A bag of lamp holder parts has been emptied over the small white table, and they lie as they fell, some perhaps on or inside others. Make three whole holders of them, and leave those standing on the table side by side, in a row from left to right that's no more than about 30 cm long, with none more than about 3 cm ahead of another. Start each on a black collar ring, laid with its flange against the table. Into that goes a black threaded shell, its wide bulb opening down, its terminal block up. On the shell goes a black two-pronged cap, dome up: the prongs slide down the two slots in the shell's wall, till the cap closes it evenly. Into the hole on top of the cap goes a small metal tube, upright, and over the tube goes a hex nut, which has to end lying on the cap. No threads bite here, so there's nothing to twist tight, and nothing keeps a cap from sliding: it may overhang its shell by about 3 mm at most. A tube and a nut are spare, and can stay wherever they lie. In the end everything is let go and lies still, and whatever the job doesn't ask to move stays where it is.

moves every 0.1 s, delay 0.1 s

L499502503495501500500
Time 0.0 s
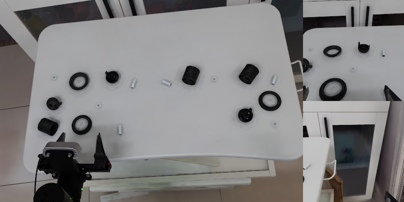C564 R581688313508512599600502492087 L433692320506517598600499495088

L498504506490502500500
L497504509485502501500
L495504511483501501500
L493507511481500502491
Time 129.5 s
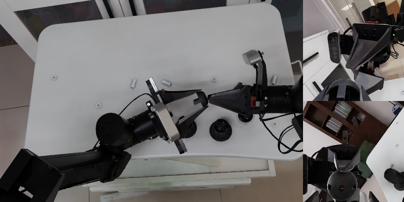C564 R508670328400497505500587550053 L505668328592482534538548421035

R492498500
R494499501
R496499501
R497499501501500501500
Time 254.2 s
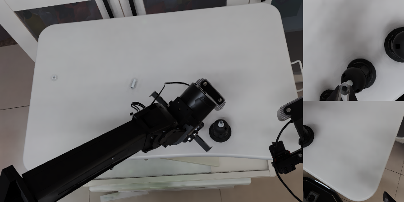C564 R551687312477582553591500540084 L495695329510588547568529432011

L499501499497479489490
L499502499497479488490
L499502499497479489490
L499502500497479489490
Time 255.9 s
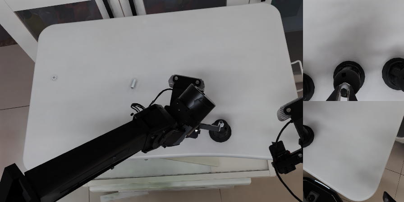C564 R551687312477582553591500540084 L494697329510589545597501477011

hold
L500500500500500500514
L499501499500500501514
L497495499500499501511
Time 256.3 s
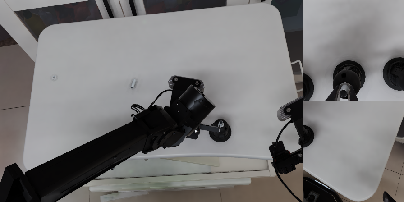C564 R551687312477582553591500540084 L494698329510589545597501477023

L496490498499498501500
L484481502500496501500
L473475507501494500500
L465477510501493500500
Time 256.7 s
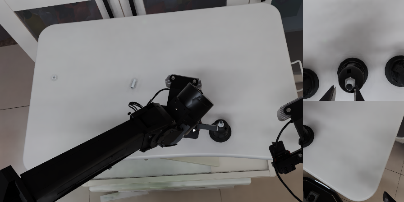C564 R551687312477582553591500540084 L489693329507589545598502481024

L464483511501493500500
L472490507500496500500
L471494506500496501514
L467495507500495501514
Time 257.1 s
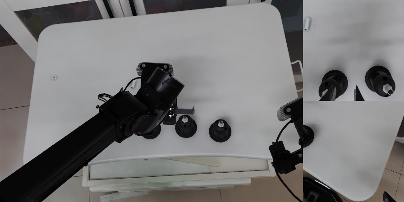C564 R551687312477582553591500540084 L479689334504588547599501490027

L476496505500496501508
L478497504500496500514
L476498504499495500514
L470497507500493500521
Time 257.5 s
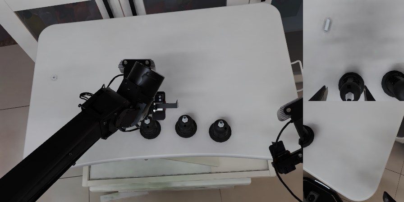C564 R551687312477582553591500540084 L469688336501588547600501497046

L473497506500493501515
L476498505500493501522
L478498504500493501515
L486498502500495500508
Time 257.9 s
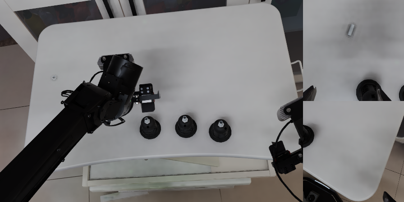C564 R551687312477582553591500540084 L459687340495588546600501509077

L488499501500495500510
L487499502500495501509
L488499501500495501505
L489498501500495501500
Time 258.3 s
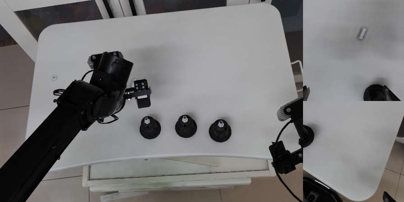C564 R551687312477582553591500540084 L455687341493589546599501513086

L490498501500495501500
L490498502500495501500
L492498502501496501500
L492498502501496501500
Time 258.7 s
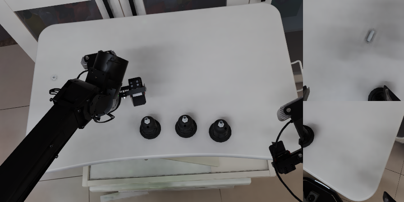C564 R551687312477582553591500540084 L452687341490589545598501519086

L492498503501495500500
L491498503500494500500
L494498502500496501500
L497498501
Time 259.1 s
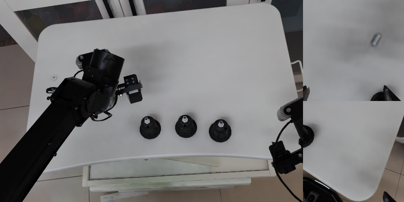C564 R551687312477582553591500540084 L450687342488589545597500524086

L498499500
L498498500
L499498500
L499498500
L499498500
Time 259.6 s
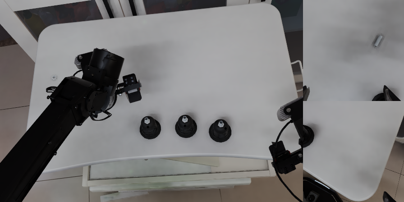C564 R551687312477582553591500540084 L449687342487589545597501526086

L499499500
hold
hold
hold
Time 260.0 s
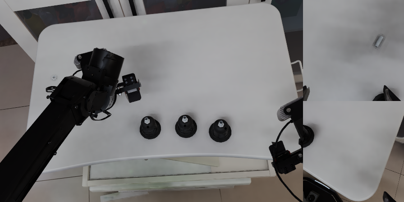C564 R551687312477582553591500540084 L449687342487589545597502526086

hold
hold
hold
hold
